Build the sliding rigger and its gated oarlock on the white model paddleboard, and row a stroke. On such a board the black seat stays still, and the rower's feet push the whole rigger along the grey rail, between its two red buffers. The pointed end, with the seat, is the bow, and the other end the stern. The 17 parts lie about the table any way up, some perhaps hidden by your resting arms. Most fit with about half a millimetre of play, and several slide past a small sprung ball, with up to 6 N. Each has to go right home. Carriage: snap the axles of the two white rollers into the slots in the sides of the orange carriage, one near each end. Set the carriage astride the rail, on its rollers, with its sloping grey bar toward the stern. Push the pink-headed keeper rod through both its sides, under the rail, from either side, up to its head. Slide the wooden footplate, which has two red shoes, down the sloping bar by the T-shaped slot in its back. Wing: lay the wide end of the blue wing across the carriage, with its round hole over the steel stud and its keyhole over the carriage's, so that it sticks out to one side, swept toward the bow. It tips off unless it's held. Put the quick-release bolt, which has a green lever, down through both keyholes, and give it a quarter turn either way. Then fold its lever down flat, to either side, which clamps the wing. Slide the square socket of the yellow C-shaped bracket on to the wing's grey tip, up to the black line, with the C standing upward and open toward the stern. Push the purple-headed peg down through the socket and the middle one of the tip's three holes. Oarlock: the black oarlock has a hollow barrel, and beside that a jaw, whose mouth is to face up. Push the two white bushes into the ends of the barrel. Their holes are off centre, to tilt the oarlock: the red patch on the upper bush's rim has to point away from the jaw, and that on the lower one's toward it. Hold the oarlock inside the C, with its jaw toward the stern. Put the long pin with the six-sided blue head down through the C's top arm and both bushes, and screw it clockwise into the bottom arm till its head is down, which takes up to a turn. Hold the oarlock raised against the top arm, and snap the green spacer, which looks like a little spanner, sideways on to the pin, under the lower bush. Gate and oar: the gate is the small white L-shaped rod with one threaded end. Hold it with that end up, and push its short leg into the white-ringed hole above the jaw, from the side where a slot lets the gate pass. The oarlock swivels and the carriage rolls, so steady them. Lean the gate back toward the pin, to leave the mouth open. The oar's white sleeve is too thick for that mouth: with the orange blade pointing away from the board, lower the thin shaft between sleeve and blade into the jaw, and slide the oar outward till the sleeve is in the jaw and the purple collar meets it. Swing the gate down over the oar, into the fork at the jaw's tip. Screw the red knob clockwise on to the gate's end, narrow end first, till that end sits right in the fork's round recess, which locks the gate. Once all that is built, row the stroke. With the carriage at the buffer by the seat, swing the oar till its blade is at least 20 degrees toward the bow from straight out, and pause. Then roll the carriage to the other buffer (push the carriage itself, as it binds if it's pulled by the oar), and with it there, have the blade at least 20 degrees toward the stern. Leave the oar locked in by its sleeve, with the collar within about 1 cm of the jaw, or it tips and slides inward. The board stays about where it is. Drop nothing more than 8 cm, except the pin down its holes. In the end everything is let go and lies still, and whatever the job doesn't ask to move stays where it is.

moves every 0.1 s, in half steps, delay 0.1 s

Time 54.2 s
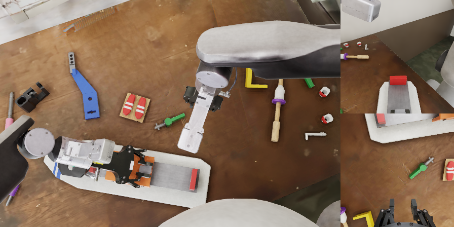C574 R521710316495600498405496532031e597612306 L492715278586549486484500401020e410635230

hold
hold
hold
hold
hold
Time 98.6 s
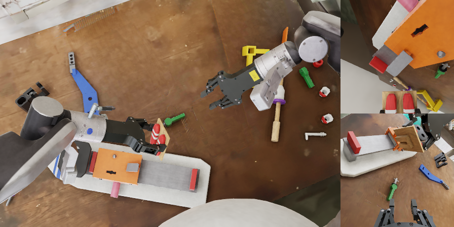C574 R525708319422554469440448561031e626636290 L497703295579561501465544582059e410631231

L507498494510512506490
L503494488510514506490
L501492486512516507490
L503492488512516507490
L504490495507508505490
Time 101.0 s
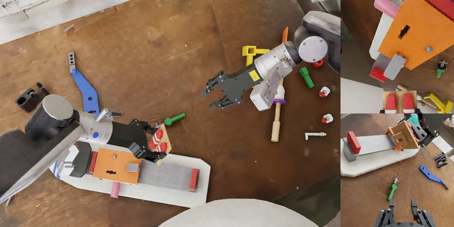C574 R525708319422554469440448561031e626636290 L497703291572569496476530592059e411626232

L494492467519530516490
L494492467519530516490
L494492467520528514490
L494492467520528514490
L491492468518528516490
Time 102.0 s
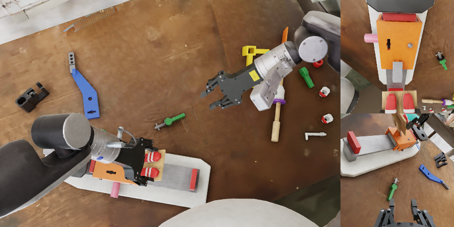C574 R525708319422554469440448561031e626636290 L494700279551585492513501599059e411614229

L490506494503504503490
L490510498
L489512500
L492508499
L497504497
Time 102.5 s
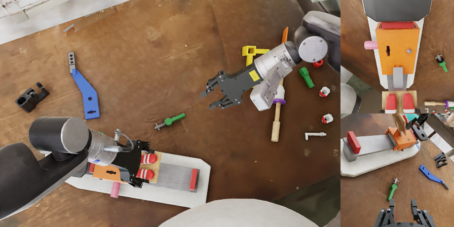C574 R525708319422554469440448561031e626636290 L491702278549587493516499599059e411614228

L499504497
L499504497
L499504497
L499502497
L499502497
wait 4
L499504497
L498504499
L498504499500502500490
L497504501
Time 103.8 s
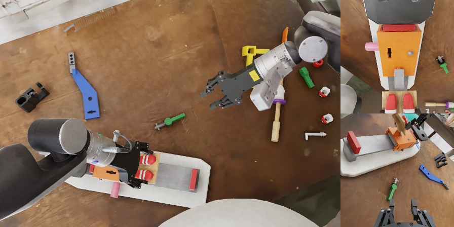C574 R525708319422554469440448561031e626636290 L490703278550586492516499599059e411614228

L496504500
L496504500e507486505
L496504500e507486505
L494504504
L496504505
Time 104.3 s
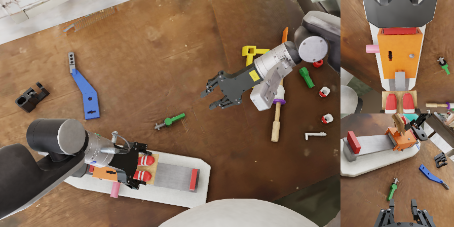C574 R525708319422554469440448561031e626636290 L490704277550586492517500599059e411613228

L494506504
L495504502
hold
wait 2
L495506502
L490512503
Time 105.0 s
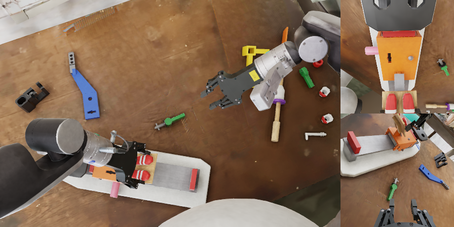C574 R525708319422554469440448561031e626636290 L488705278550587492517499599059e411613228

L486514503
L486512503
L487512501e503492503
L488512502e505490504
L491508501
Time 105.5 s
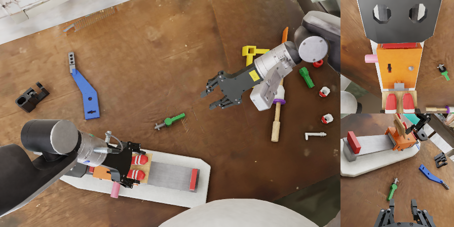C574 R525708319422554469440448561031e626636290 L485708279550586492517499599059e411614228

L493506502
L491508501
L491508501
L491510501
L494508500
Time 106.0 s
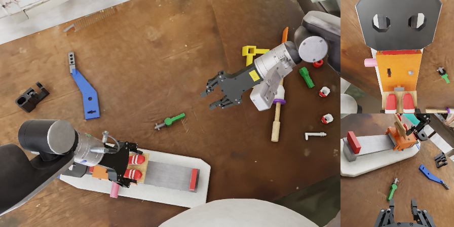C574 R525708319422554469440448561031e626636290 L484709279550586492517499599059e411614228

L496508500
L496508500e504494506
L496508499e504494506
L496506500
L496506499
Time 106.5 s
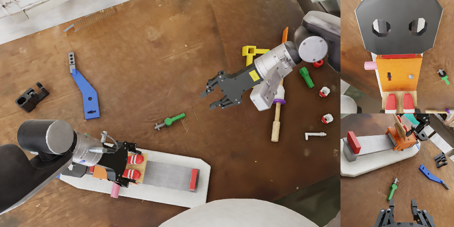C574 R525708319422554469440448561031e626636290 L483710279550586492517499599059e411613229

L496506499
L496504499
L496504499
L496506499
L496506499
L496504499
L496504499
L496506499
L496506499
L496504499
L496504499
L496506499
L496506499499500502514
L496504499499500502509
L498504499499500502507
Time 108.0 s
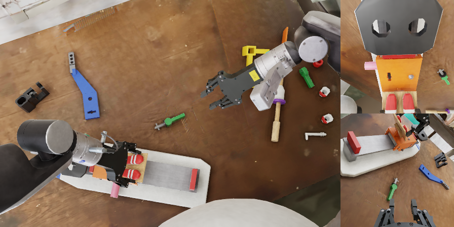C574 R525708319422554469440448561031e626636290 L483711279550586492517499599066e411613228

hold
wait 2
L495488502
L488476502
L482466508
L482462508502498501500
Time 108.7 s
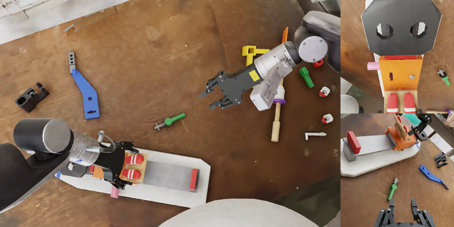C574 R525708319422554469440448561031e626636290 L481708279549587491517500599067e411612228

L480474518499488504487
L479488522496480505487
L478504528495472507492
L479514532494466509500
L479520531493466508500
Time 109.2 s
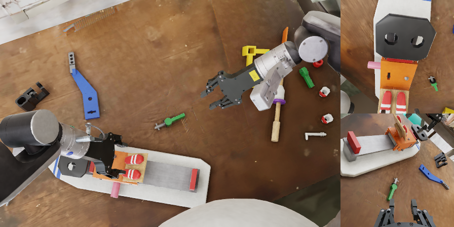C574 R525708319422554469440448561031e626636290 L475706285546589498496504600055e411611226

L480522529491468507500e497520507
L480522529491466507500e499522508
L484520530493466506500
L481520531493466508500
L481520531493466508500
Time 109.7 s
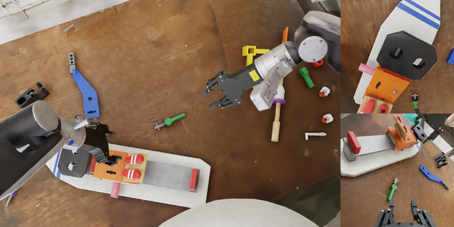C574 R525708319422554469440448561031e626636290 L470711292540592504467510594055e411614228

L482520529493468508500
L482520529493468508500
L483522532493466508500
L484522530493466508500
L482520529491466507500
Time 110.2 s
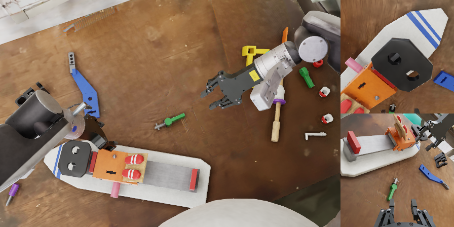C574 R525708319422554469440448561031e626636290 L465716300531595509438513577055e413618232

L482520529491466505500
L483522532493468506500
L484522530493468508500
L484520530493466508500
L484520530493466508500e527506530
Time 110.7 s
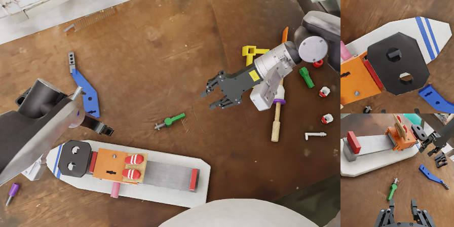C574 R525708319422554469440448561031e626636290 L459722309520597510414513550055e417624239

L482522529491468507500e532498534
L476518534492468510500
L477520532492466510500
L482522529493466508500
L484522530493468508500e542504536
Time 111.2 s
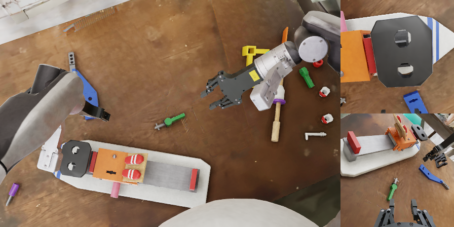C574 R525708319422554469440448561031e626636290 L453727317511599507402509518055e424627246

L483520528493470508500e546502535
L483510521497482507500
L488508519498484506500
L489512517496482505500
L490512515496484505500
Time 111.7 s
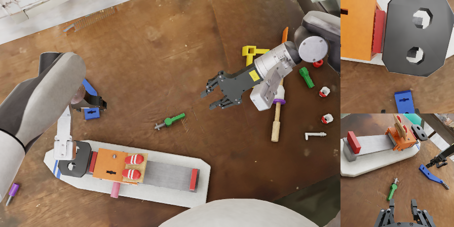C574 R525708319422554469440448561031e626636290 L450731322505600504400505497055e431629252

L491510512496486505500
L496506505497494503500
L498506506497494501500
L494508509497490501500
L494508509499488504500
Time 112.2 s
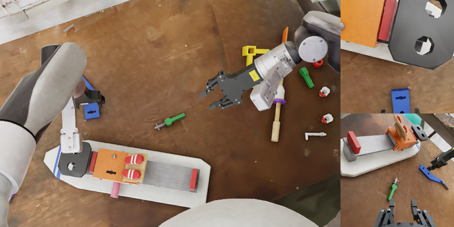C574 R525708319422554469440448561031e626636290 L448732324502600502401502487055e436632254

L494508509499490504500
L496504505
L498502499
L500502500
hold
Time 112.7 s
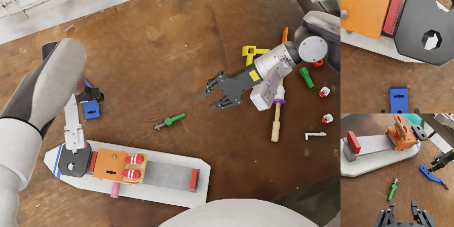C574 R525708319422554469440448561031e626636290 L447733326501600501401501483055e438633256

hold
hold
hold
L501510498
L500522500
L502530501
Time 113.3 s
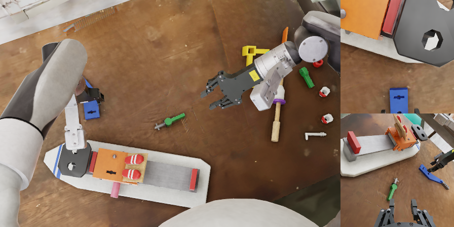C574 R525708319422554469440448561031e626636290 L447735326501600501401501483055e438634256

L503528499
L502520501
L499516502
L500516500
L501516498
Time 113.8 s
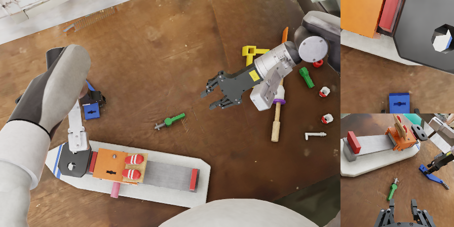C574 R525708319422554469440448561031e626636290 L447741326501600501401501483055e441639256

L500512500
L499512502
L501514503
L502512501
L501506498498500499460
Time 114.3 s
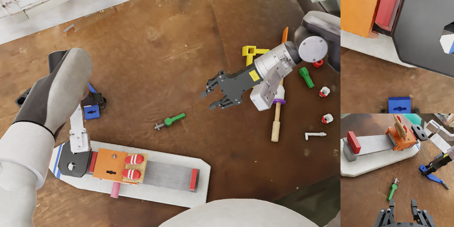C574 R525708319422554469440448561031e626636290 L447744326501600501401501483055e442641257

L500500500499498502460
L500500500499498502460
L502500501500500500461
L500500500500500500461
L500500500500500500461
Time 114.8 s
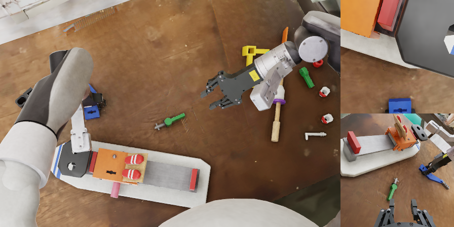C574 R525708319422554469440448561031e626636290 L447744325500600500402500482040e442641257

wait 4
L500486500
L500472500
L499450504503504499490
L499438504504506500490
L504418500506514502490
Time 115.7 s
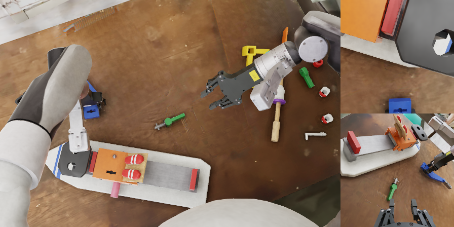C574 R525708319422554469440448561031e626636290 L448738325501600500401501484040e439636256

L510404495507524503490
L513400494510532502490
L516404491511534500490
L519426490509534499490
L519444490506536500490
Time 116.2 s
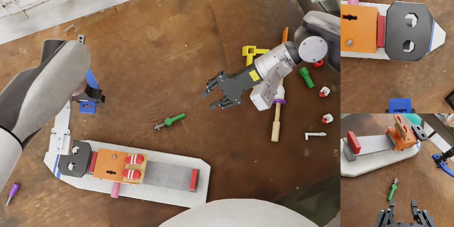C574 R525708319422554469440448561031e626636290 L452715322500600507401499513040e431620250

L520468487503538499490
L521482489503538499490
L520508487500536500490e508480501
L524526484498536499490e522476509
L514538486498538506490
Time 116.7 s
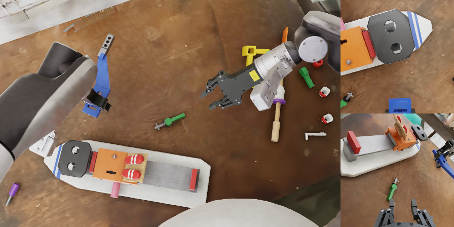C574 R525708319422554469440448561031e626636290 L457714319503600507410499544040e429617248

L516552487497536503490
L519566486493532502490
L515570489494526504490
L514564491495522502490
L509536493496514500490
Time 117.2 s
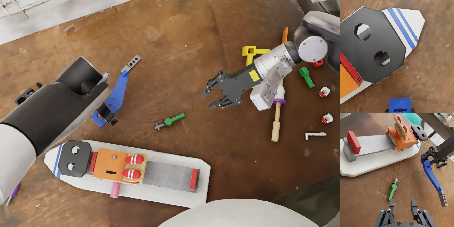C574 R525708319422554469440448561031e626636290 L461730315501600502428499570040e435621253

L505528498499510502490
L506530500500510500490e497536503
L507534494497508501490e494542500
L508528497498504499490
L507520498498506499490
